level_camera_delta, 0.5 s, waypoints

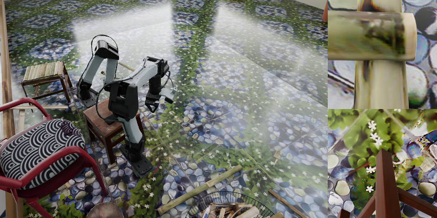R -43 735 771, -1 100 1, -23 1 -97, 94. L -247 1004 1163, 39 69 62, 84 2 -55, 31. Camera 1072, 0 71 71, 100 0 0

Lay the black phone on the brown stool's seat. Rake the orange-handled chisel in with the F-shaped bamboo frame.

R504494497499501499501 L502497499498501498469
